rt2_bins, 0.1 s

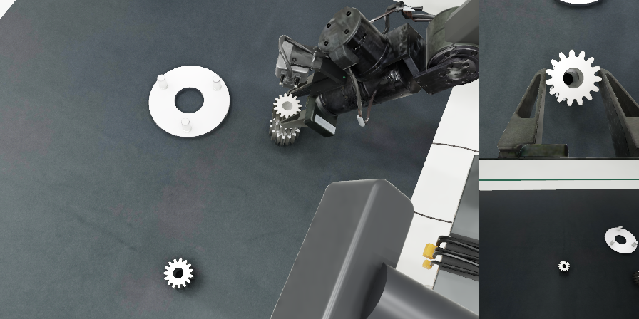R 316 59 86, 61 12 -78, 19 -98 0, 41. Camera 253 363 659, 15 -33 -93, -90 -43 0

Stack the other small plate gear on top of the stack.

0 128 128 127 128 128 128 255
